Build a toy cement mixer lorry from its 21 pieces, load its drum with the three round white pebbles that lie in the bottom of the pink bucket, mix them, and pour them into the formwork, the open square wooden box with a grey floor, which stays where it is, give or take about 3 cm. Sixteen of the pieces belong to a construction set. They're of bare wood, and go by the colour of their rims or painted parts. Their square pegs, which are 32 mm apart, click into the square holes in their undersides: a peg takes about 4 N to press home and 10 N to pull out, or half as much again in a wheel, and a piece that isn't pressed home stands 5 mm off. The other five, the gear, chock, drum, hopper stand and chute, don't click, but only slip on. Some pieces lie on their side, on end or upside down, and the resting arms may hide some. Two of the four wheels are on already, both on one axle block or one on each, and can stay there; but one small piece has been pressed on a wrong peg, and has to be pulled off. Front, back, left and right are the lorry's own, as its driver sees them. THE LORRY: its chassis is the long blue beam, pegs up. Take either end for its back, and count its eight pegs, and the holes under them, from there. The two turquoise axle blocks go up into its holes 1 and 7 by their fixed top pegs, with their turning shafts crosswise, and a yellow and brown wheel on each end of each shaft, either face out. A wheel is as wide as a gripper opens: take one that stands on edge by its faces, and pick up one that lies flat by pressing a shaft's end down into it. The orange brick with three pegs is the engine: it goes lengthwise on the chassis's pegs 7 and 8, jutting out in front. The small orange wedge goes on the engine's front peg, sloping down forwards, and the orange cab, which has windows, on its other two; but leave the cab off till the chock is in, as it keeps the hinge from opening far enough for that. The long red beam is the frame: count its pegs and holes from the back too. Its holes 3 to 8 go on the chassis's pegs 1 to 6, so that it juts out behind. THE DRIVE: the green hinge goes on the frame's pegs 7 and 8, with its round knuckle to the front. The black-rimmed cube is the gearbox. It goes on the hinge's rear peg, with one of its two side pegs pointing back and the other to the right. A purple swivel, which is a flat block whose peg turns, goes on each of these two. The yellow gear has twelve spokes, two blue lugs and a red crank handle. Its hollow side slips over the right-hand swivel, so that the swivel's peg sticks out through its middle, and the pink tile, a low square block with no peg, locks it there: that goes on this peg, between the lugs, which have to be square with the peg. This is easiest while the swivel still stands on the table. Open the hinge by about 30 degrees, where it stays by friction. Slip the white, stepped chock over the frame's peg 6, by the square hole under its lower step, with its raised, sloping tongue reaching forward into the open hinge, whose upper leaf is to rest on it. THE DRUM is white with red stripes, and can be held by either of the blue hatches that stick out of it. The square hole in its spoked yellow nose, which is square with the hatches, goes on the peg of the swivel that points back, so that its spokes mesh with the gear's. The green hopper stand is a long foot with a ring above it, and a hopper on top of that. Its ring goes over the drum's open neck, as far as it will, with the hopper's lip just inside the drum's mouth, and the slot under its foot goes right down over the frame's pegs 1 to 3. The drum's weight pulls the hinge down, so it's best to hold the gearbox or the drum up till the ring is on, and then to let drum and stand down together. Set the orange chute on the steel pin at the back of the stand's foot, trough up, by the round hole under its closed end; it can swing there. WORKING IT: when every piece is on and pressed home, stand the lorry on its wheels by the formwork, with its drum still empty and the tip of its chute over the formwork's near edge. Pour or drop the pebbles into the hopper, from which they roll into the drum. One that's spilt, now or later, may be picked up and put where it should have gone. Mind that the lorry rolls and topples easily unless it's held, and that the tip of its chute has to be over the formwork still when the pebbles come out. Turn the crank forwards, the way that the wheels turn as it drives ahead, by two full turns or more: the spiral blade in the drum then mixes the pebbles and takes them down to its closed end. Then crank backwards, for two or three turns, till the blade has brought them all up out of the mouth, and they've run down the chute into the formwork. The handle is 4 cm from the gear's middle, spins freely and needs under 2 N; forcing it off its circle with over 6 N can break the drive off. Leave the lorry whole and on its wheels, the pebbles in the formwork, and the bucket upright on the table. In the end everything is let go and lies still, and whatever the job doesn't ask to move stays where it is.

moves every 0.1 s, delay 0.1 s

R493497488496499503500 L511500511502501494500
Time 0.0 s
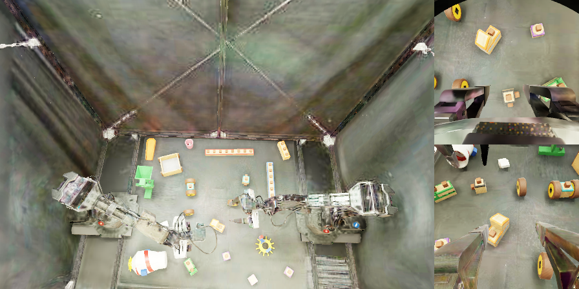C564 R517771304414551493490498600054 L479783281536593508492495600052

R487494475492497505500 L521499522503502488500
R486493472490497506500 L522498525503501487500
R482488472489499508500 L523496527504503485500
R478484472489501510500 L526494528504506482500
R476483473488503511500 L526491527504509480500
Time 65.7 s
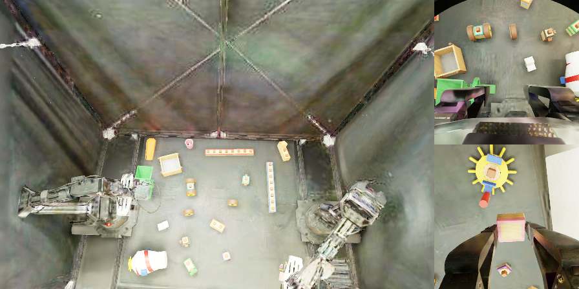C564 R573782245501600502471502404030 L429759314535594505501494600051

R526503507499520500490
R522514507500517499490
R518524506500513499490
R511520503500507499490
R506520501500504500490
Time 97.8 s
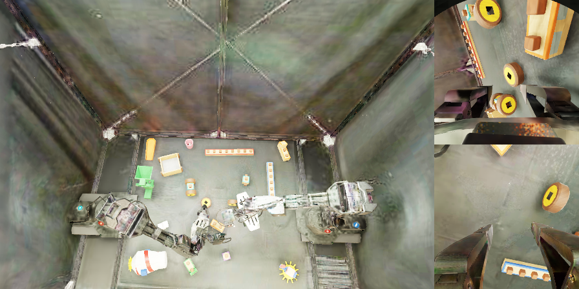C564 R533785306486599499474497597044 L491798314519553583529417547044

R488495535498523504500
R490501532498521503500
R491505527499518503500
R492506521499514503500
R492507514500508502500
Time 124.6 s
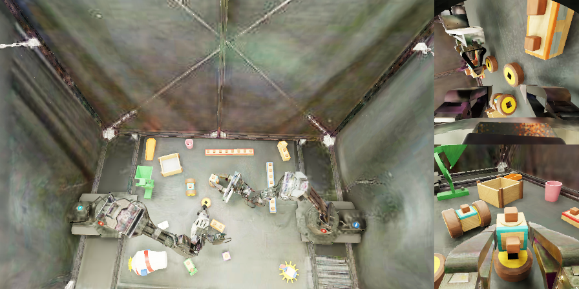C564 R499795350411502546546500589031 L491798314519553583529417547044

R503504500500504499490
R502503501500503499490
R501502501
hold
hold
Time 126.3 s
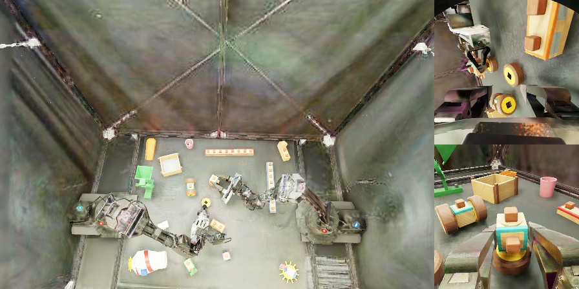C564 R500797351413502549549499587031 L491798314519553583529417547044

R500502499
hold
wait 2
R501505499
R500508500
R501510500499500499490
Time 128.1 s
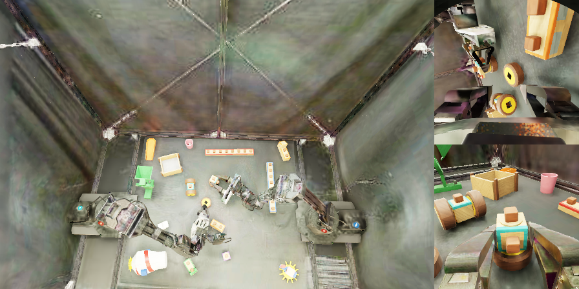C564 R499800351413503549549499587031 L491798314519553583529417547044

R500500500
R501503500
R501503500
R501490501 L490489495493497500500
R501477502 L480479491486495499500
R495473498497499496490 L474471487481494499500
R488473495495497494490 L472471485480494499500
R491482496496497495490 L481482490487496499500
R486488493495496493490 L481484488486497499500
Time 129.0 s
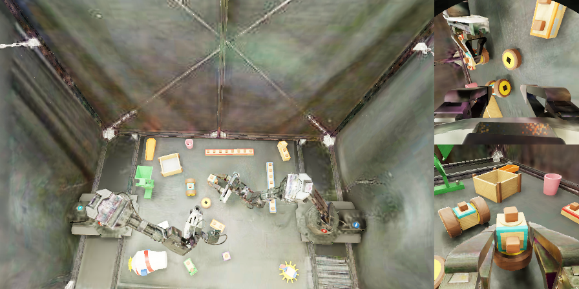C564 R497795350413513547547500588031 L482787309514571569522429567045

R479490491493494490490 L477482485483497500500
R483489493495495493490 L482486489487498500500
R485488490495494491490 L482485487487499499506
R484487488494493488490 L477483484484499499506
R485484485493492486490 L474478479480500498505
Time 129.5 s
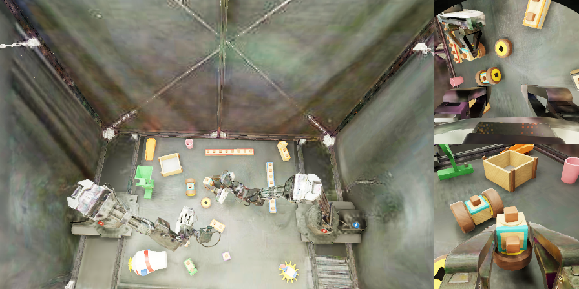C564 R491796346414534537540502592031 L473779303513584553519445582049

R487482483493492485490 L473478477479501498500
R492479483494492484490 L473480476479502498500
R496476482494492484490 L473480476479502497500
R497478489497495491490 L483488484486502498500
R501476489498495491490 L483488483487503498500
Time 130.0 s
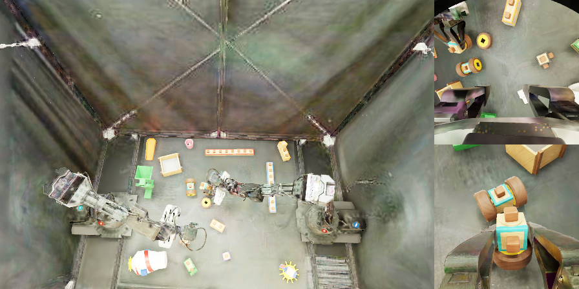C564 R489794338423559523530503595031 L462769294519595526518471594051

R505472487497494488490 L480486480484504498500
R503473490497495492490 L485490484488503499500
R507471490498495491490 L484489483487504498500
R513469488497495487490 L480486479485505498500
R517471487497494484490 L476480476482507496500
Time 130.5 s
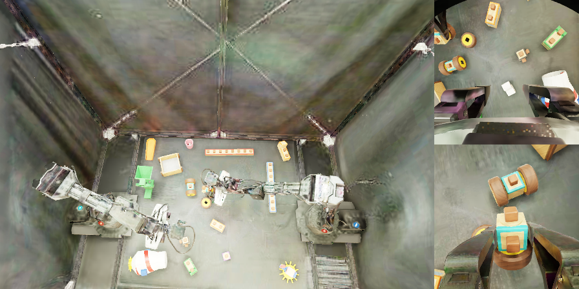C564 R493789334434573514524503597031 L455762288523597508520488597051

R518477486498494483490 L475480475481507496500
R511483491499496490490 L483489482487505498500
R507494490499497490490 L493498490494503500500
R506504489498497486490 L500504495
R508512487498496482490 L502504496
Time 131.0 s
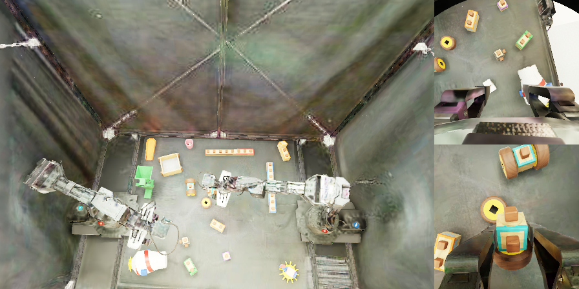C564 R500786328454589506516501599031 L447755281528595487526505596051

R511518487498495481490 L503504497
R513518487498495480490 L502504497
R513516489498496480490 L502504498
R515514489498496479490 L502503498
R516512490499496480490 L501502499
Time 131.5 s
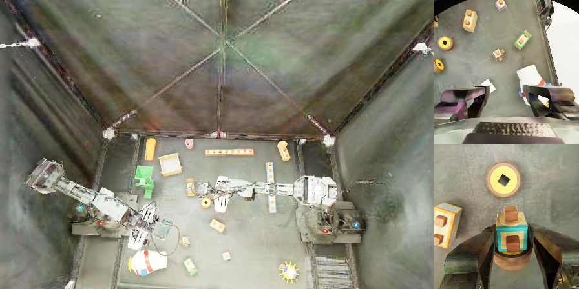C564 R506794323481598501510501600031 L448755281528595487527506596051

R517509491499496480490
R517507491499496480490
R518505491500496479490
R518503492500496479490
R516505493501497482490
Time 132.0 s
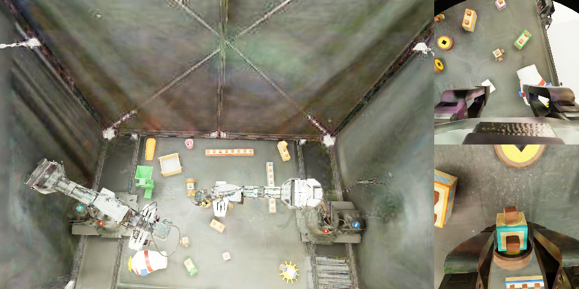C564 R515799318514599499504500600031 L448756281527595487527505596051

R513506495501498486490
R507504498500499492490
R503504500500500496490
R500504501
R500505501
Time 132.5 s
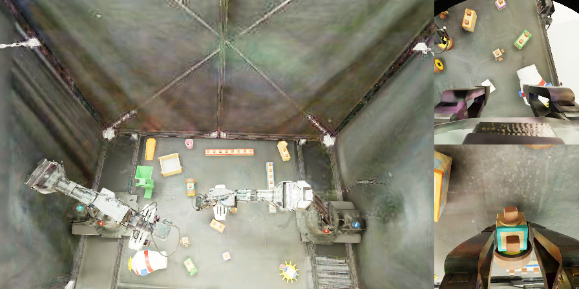C564 R519803316530595500501500600031 L448756281527595487527505596051

R499505501
R500506501
R501507501
R503505500
R504503500
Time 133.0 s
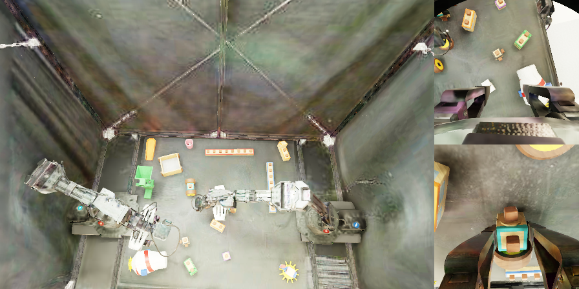C564 R518806317529596500501500600031 L448756281527595487527505596051

R504501500
R504500500
R503500500
R502499500
hold
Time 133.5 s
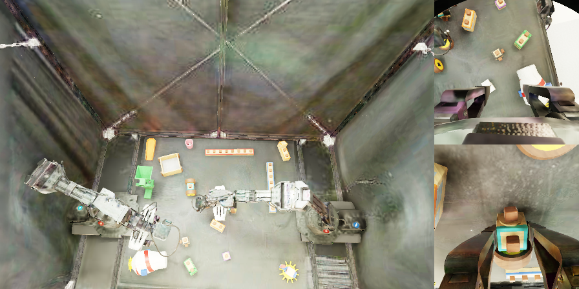C564 R519806317530596500501500600031 L448756281527595487527505596051

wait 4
R499499500501499501490
R497499500501500503490
R496500501501500504490
R496500500500500505490
R497498501500500504490
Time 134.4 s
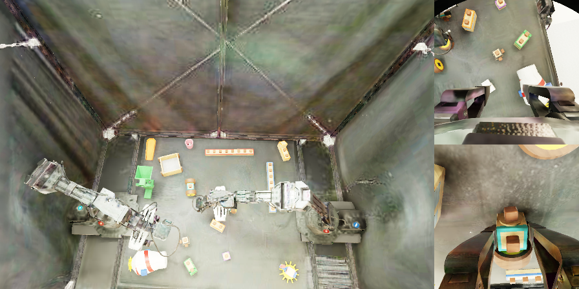C564 R519807316529596501501499600031 L448756281527595487527505596051

R500500500500500500490
hold
hold
hold
R498501501
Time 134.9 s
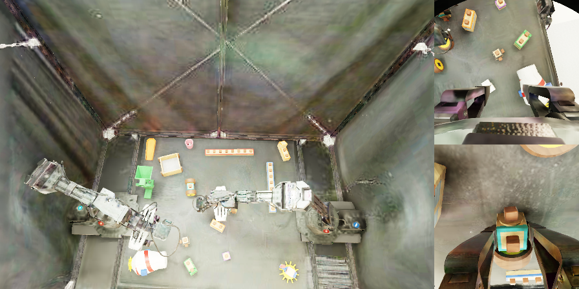C564 R519807316528596501501499600031 L448756281527595487527505596051

R498501501500500501515
R499501501500500501515
R499500501500500501513
hold
hold
hold
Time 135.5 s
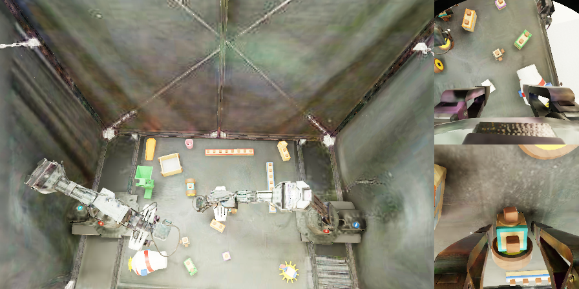C564 R519807316527596501501499600043 L448756281527595487527505596051

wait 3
R498489499
R495479499
R491470499
R489465499
R495458498500500505500
R500453497500500507500
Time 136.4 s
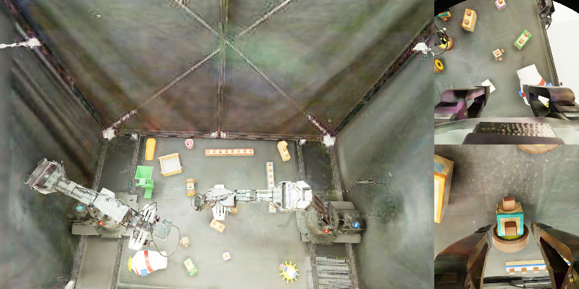C564 R518799316528596501501499600043 L448756281527595487527505596051

R501463497500500507500
R509469497500501507500 L515498502501498501500
R515468497500501508500 L529496502502497503500
R517463497501501510500 L540495504503496504500
R512473498500501507500 L529495505502496502500
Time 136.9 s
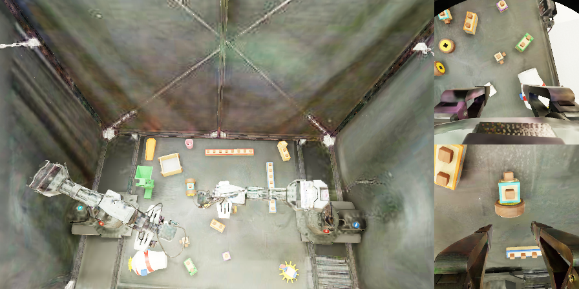C564 R521783315517599501502499600043 L455755281524596490525504597051

R514475498500501507506 L529497506501496502500
R520474497500501508506 L534499507501497502500
R524468496501502511500 L540500509502496503500
R517478497500502508500 L528499508501496502500
R519481497500501508500 L528501509501497502500
